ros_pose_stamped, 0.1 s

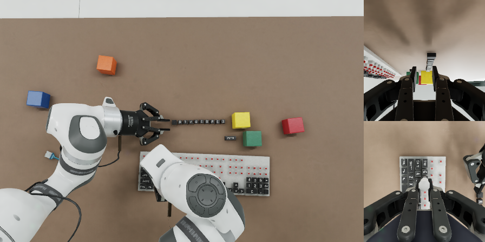R 386 84 126, 1 34 -94, 100 -5 -1, 15. L 535 61 45, 0 -81 -58, 100 1 -1, 27. Camera 457 4 867, 11 0 -99, -1 -100 0
right_pose: {position: {x: 0.3861, y: 0.0839, z: 0.1257}, orientation: {x: -0.713, y: -0.679, z: -0.124, w: 0.123}}
right_gripper: {position: 0.0149}
left_pose: {position: {x: 0.5347, y: 0.0613, z: 0.0447}, orientation: {x: 0.624, y: 0.633, z: -0.325, w: 0.322}}
left_gripper: {position: 0.0275}

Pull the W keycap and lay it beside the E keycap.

right_pose: {position: {x: 0.3867, y: 0.0833, z: 0.1206}, orientation: {x: -0.713, y: -0.679, z: -0.125, w: 0.123}}
right_gripper: {position: 0.0000}
left_pose: {position: {x: 0.4782, y: 0.1039, z: 0.0638}, orientation: {x: 0.629, y: 0.626, z: -0.328, w: 0.322}}
left_gripper: {position: 0.0278}
